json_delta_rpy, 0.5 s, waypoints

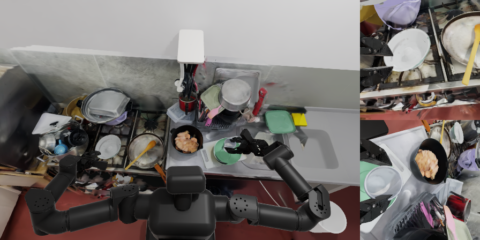R 419 -277 175, 39 60 -70, 84 -54 1, 64. L 337 548 90, 52 1 -85, -84 19 -51, 24. Camera -154 10 1321, 54 2 -84, 4 -100 1

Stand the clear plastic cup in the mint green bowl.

{"right": {"position": {"x": 0.1, "y": -1.2, "z": -31.1}, "rotation": {"roll": 0.1, "pitch": 0.1, "yaw": -0.2}, "grip": 0.56}, "left": {"position": {"x": -0.1, "y": 0.0, "z": -0.3}, "grip": 0.23}}
